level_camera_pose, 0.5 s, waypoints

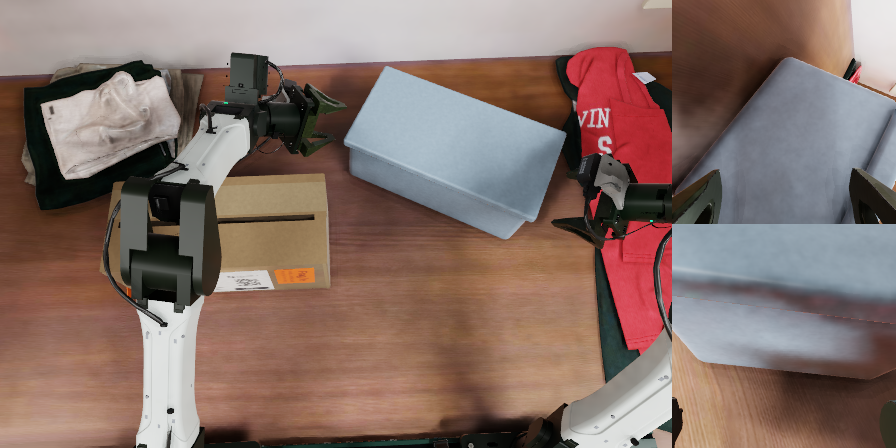R 367 706 326, -67 65 35, 38 -11 92, 85. L -18 715 491, 82 50 30, 34 -82 45, 64. Camera 798, -2 93 38, 100 2 0
R592676332433565535538489592085 L495679373582550530534418545064

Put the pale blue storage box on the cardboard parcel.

R592677334431562537537487592086 L498682371584548527524425561065
